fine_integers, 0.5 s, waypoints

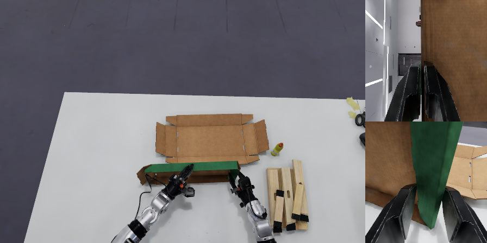R 341 -142 85, 89 34 -29, 35 -94 -3, 28. L 347 23 155, 78 -63 -3, -4 -1 -100, 3. Camera 42 37 1137, 45 2 -89, 1 -100 -2
34110,-14241,8521,-23136,-3919,-17136,2766,34668,2313,15522,-8527,17095,-16884,252

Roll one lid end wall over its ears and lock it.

34324,-14316,8518,-24945,-407,-18548,0,34530,2281,14745,-8777,17285,-16844,0
